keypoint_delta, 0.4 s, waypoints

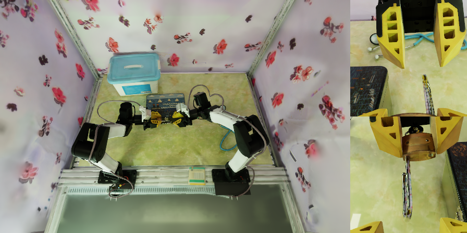R -2 802 439, -92 38 -9, -9 1 100, 34. L -84 798 440, 99 12 10, 10 5 -99, 29. Camera 950, 0 87 50, 100 0 0

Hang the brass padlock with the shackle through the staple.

R475511503500486483498503490 L501499500499498511501499491
